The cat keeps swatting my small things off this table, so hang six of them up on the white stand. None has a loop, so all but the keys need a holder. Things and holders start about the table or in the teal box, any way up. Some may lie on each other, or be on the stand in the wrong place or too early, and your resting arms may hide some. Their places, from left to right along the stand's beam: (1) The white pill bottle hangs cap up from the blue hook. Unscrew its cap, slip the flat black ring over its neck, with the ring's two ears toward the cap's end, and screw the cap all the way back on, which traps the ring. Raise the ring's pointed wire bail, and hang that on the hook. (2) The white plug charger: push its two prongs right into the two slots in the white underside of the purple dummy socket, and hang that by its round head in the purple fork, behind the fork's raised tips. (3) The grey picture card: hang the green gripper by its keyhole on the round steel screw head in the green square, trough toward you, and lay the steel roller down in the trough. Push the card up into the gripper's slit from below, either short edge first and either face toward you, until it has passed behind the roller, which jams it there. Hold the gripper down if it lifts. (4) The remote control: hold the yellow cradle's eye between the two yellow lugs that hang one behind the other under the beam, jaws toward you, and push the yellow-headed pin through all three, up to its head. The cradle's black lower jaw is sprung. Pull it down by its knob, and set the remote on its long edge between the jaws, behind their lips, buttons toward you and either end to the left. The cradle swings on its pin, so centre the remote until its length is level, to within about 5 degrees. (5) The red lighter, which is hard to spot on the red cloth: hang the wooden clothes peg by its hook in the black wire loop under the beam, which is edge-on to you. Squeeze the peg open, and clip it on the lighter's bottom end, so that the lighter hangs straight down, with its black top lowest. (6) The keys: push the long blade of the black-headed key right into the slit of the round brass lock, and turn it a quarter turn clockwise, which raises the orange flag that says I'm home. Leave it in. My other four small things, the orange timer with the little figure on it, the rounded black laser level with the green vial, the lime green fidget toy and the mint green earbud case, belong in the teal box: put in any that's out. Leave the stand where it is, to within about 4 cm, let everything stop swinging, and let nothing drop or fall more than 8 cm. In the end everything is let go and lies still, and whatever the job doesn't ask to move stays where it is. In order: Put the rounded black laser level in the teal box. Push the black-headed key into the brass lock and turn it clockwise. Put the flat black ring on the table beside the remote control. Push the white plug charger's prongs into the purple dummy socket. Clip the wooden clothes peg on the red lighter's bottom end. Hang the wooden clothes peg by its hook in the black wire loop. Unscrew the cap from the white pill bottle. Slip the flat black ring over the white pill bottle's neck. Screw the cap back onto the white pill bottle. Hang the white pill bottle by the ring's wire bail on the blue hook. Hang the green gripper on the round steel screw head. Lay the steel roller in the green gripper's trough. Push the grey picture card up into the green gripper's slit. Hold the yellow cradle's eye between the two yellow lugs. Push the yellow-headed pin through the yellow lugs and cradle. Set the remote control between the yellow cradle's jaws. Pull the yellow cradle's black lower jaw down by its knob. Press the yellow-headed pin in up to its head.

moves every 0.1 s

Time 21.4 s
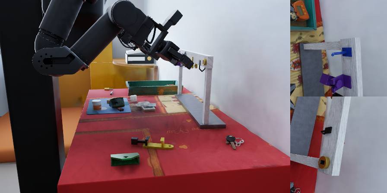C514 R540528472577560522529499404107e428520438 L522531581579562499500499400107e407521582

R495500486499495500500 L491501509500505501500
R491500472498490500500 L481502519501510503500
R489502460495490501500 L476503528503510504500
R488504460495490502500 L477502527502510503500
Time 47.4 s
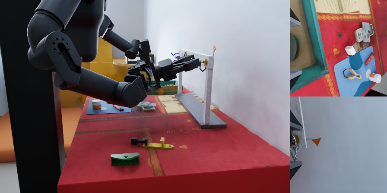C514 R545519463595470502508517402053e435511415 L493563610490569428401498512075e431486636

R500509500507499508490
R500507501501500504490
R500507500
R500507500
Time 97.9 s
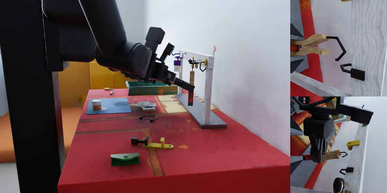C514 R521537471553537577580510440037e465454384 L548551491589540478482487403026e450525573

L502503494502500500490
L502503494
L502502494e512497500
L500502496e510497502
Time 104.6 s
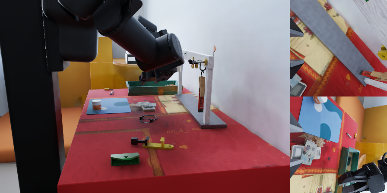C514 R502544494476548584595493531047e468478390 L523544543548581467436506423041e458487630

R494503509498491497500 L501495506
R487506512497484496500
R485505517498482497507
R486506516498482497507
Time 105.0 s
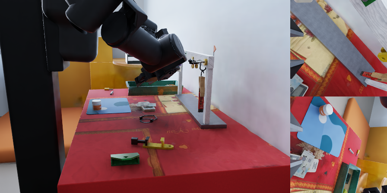C514 R496547498459552575585492552051e471485394 L523543544548581467436507424041e458487631

R484507516498482496505
R483508515497482496500
R482508515497482497500e508524521
R481508516498483497500e508524522
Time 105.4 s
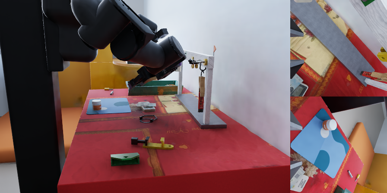C514 R487551504443558559567491574054e475495402 L523543544548581467435507424041e458487631

R480508516498483496506
R478509515498482496506
R478509515498482497505
R477509515497482497500
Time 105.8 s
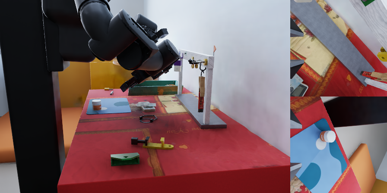C514 R477555509433562539545492589060e479503412 L523543544548581467435507424041e458487631

R477510515497482496500
R476510514497481497500
R474510514497481497500
R474511514498482497500
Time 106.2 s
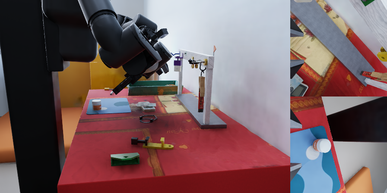C514 R466559514428567517518495598060e483509424 L523543543548581467435507424041e458487631

R475511513498483497500
R479510511498486497500e516503526
R483507509498489498500e518498521
R494504503498493498500
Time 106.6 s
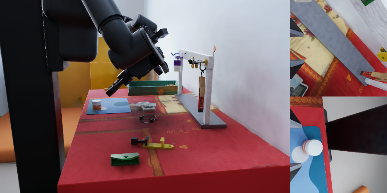C514 R457563518428569502500497600060e488511434 L523543543548581467435507424041e458487631

R494504503499495498506
R493505504499494498506
R492504505499494499500e513496513
R495503504500496499500e516493511
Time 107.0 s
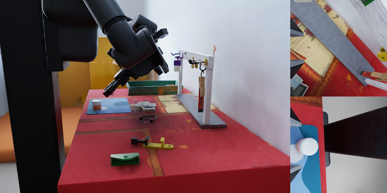C514 R453564520428570496492498600065e490511439 L523543543548581467435507424041e458487631

R499503501499496498500
R497503502499496499500
R497503503499497499500
R497503503499497499500e511494509
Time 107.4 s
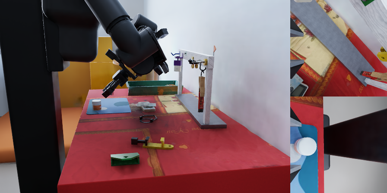C514 R451565520429570491487499599065e492510442 L523543543548581467435507424041e458487631

R498502503500497499500e513493509
R502502501
hold
hold
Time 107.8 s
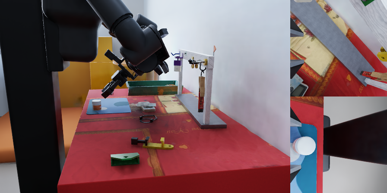C514 R451566520430570490485499599065e495509444 L523543543548581467435507424041e458487631

R502500501
R502500501
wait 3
R494507499
R488513498499499499500
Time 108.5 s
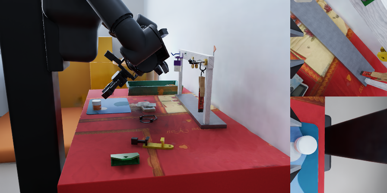C514 R450567521431571490485500599065e495509444 L523543543548581467435507424041e458487631

R486512496
R488509498
R491509498e501500502
R490508498e502499503
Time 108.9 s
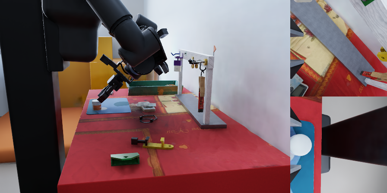C514 R445571520431571489484500599065e494510445 L523543543548581467435507424041e458487631

R494506497500499500500
R496505498
R496505499
R495505499
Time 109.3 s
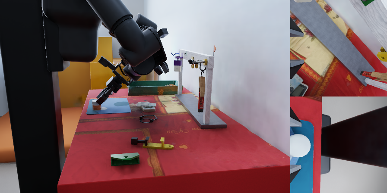C514 R444573519431571489484500599065e494510445 L523543543548581467435507424041e458487631

R493505499
R494504499
R496502499500499501460
R498501499500499501460
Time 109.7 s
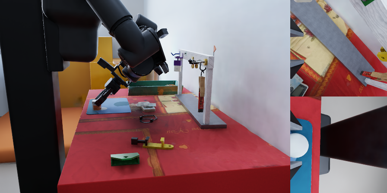C514 R443575519431571488483500599047e493511446 L523543543548581467435507424041e458487631

R498500499499500500460
R498500499499500500460
R498500499500500500460
R498500499500500500460
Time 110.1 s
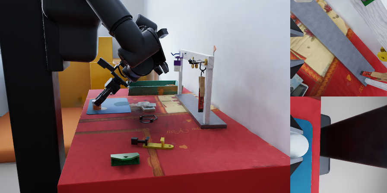C514 R443575519431571488483500599040e493511446 L523543543548581467435507424041e458487631

hold
hold
hold
hold
hold
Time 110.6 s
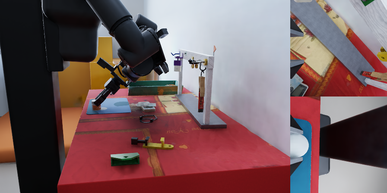C514 R442575519431571488483500599040e493511445 L523543543548581467435507424041e458487631

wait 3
R503485501
R505470501
R506478503
R513481501502505500490
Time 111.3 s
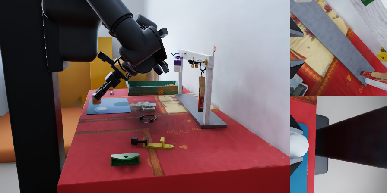C514 R444566519430571489484500599040e494509443 L523543543548581467435507424041e458487631

R520476498502511500490
R519480499502509499490
R520484497502511499490
R526485496502516500490
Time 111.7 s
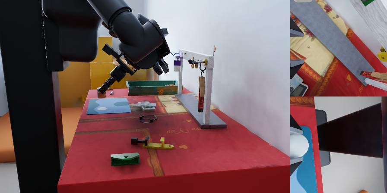C514 R451559518430571502501498600040e495505433 L523543543548581467435507424041e457487631

R531485494502518500490
R530484495503518500490
R529484495503519500490 L491500494495503495500
R530484494502519499490 L483499488490506490500
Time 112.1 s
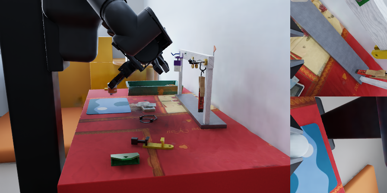C514 R464553516433571523528495596040e492498419 L522542542552576461434507426041e454486632

R529484494502518499490 L472503487489507491507
R530484494503518500490 L472503486489507491507
R530485493503518500490 L472504486489507491508
R530485493502518499490 L472504487489507491505
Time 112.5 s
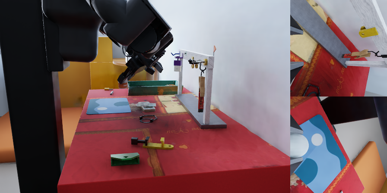C514 R476546513442570543552491585040e488491408 L513540535559558443427508432050e440483637

R529484494502518500490 L472505487489507492506
R529484494503518500490 L473506488489507492500
R530485493502518499490 L474506489489506491506
R530485493502518500490 L474506489489506491500
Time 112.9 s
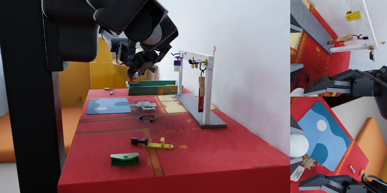C514 R488540511456568559573489568040e484484399 L503540529560537429422509439056e433484637

R530484493502518500490 L474506488489507491506
R529486493502517499490 L477506489490506491500
R517491496501510499490 L486506494495503496500
R505497498500503500490 L486505493494504495500
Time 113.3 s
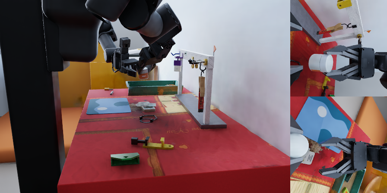C514 R497536509468567567584487552040e481478395 L496540525557520421418511444061e431489634

L485500490492505492500
L485505493494504495500e493515490
L494504492496502497500e495513491
L502503492
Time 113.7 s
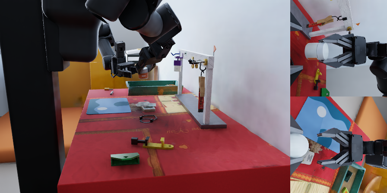C514 R497536509468567567584487552040e481478395 L492541521554510417416512447061e430494631

L503501492499501499500
L503501493
L503501495499500498500
L503501495
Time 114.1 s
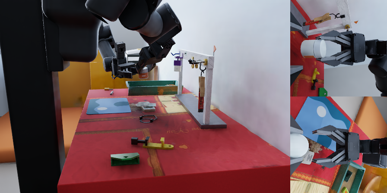C514 R497535509468567568584487552040e481478395 L492541518554507416416513448061e430497629

L503501495
L503501495499500499500
L502500497
hold
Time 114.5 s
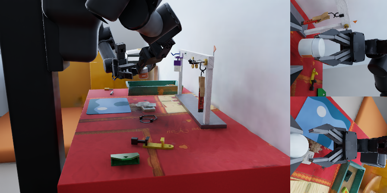C514 R497535509468567568584487552040e481478395 L493541516554506416416513447061e431499627

hold
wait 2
L506501491
L511501484
L509500486
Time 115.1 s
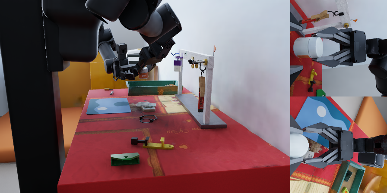C514 R497535509468567568584487552040e481478395 L495541512554506416416513447061e432501625

L508501489
L507501490501501501500
L507500491
L506498492
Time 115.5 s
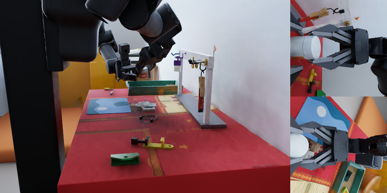C514 R497535509468567568584487552040e481478395 L498542508553507415415513448061e434504623

L505499493
L504500495
L504501496
L504501495
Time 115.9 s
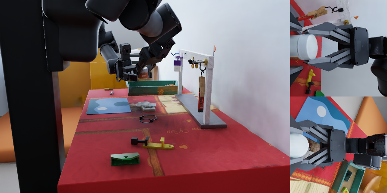C514 R497535509468567568584487552040e481478395 L499541506553507415415513448061e435505621

L504501495
L503500497
L502500500500500500460
L501500501500500500460
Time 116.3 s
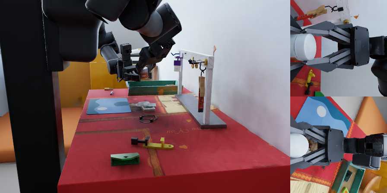C514 R497536509468567567584487552040e481478395 L500542505553507415415513448045e436506621

L501500501500500500460
L500500500500500500460
L500500500500500500460
L500500500500500500460
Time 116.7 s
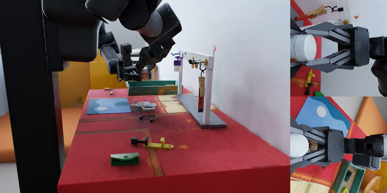C514 R497536509468567567584487552040e481478395 L500542505553507415415513448041e436506621

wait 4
R500500500500493499490
R500500500499485498490
R500500501499482497490
R501499501499482497490
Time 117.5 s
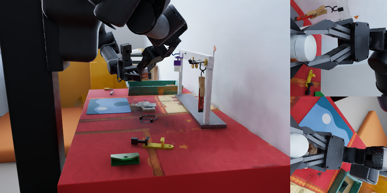C514 R497536508457568559571486569040e485481399 L500542505553507415415513448041e436506621

R500499501499482498490
R501500501498482498490
R501500501498482498490
R501500501499482497490
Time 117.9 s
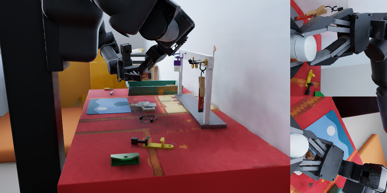C514 R497535508445571544550486585040e492486407 L500541505553507415415513448041e436506621

R501500501499482497490
R501499501499482498490
R500499501499482498490
R500500501498482497490
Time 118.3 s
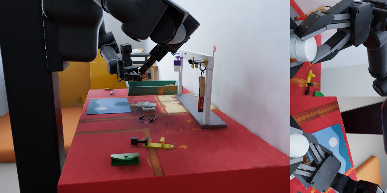C514 R497535508438574527525486596040e499488415 L500541505553507415415513448041e436506621

R501500501498482497490
R501500501499482498490
R500500501499482498490
R500500501498482498490e521490523
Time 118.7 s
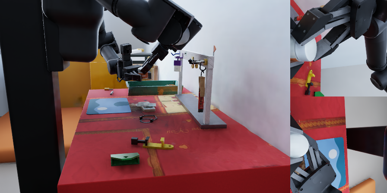C514 R497536508436576509499487599040e505490425 L500542505553507415415513448041e436506621

R500499501498482498490e522486524
R501499500498481497490
R501500500499481497490
R501500501499482498490e516488525
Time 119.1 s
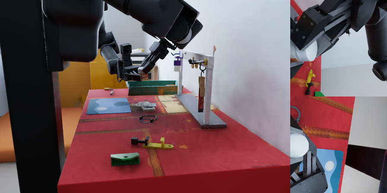C514 R497535508438578490472490595040e512486435 L500542505553507415415513448041e436506621

R500500501498482498490e517484525
R501499500498482497490
R500499500498482497490
R500499500498482497490e516475529
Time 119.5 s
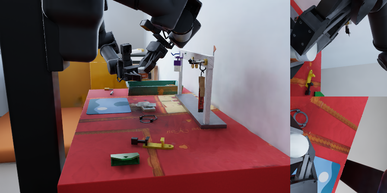C514 R497535508446580473448493585040e517480445 L500542505553507415415513448041e436506621

R501499500498481497490e515473531
R501499500498481497490
R501500500499489498490
hold
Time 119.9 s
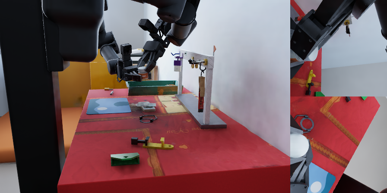C514 R497535508455581462431496573040e521474454 L500542505553507415415513448041e436506621

Re502495502
Re502495502
R500497500
R500494500
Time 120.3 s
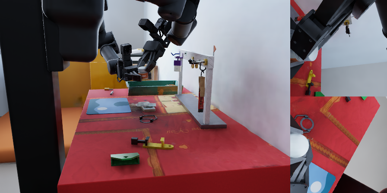C514 R497535508455581462431496573040e522472455 L500542505553507415415513448041e436506621

R500493499e505481504
R500495499e506478506
R500494499
R500494500
